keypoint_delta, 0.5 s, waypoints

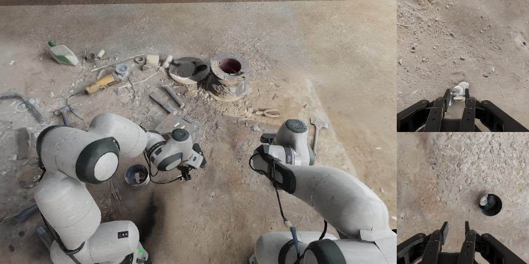R 290 998 418, -3 100 -3, 100 3 -4, 34. L -91 1135 462, -1 100 -7, 34 -6 -94, 31. Camera 1170, -2 85 53, 100 2 0

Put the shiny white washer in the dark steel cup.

R500500500496500500505500500 L500512501503499495500500503
